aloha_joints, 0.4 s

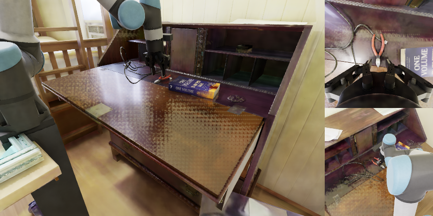R joints -209 -77 122 -142 -84 -39, 521 -109 49, 17 3 -99, 17 -99 0, 45. Camera -31 -644 271, 65 60 -47, 68 -74 0
[-3.655, -1.347, 2.121, -2.479, -1.459, -0.675, 0.53]

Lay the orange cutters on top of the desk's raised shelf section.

[-3.652, -1.291, 2.148, -2.562, -1.458, -0.681, 0.42]
